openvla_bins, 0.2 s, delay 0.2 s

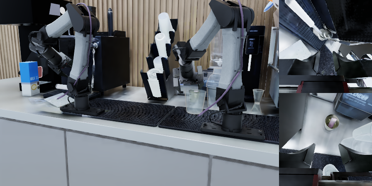R 245 -18 1168, 25 47 84, 97 -9 -24, 86. L -360 -107 1249, 31 43 85, 65 -75 14, 47. Camera 306, 0 -98 -21

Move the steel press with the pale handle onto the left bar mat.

131 138 133 141 144 129 255 110 138 139 127 123 108 134
